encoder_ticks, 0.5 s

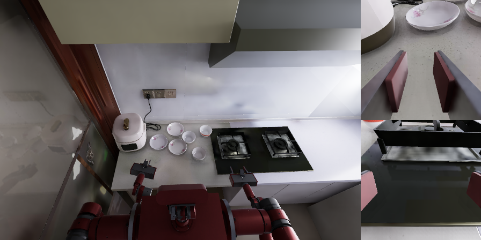R joints 72 -71 -75 -125 23 44 -1, 385 -436 57, 92 -2 -40, -1 -100 2, 91. L joints -69 -110 139 -134 49 69 -1, 459 220 75, 86 -11 -49, -21 -97 -15, 25. Camera -119 19 1201, 66 -4 -75, -5 -100 1
2869,1237,1199,620,2315,2546,2035,91,1258,802,3626,522,2607,2828,2031,25

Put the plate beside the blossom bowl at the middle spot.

2865,1238,1198,623,2316,2540,2034,91,1097,709,3737,760,2628,3042,2217,25
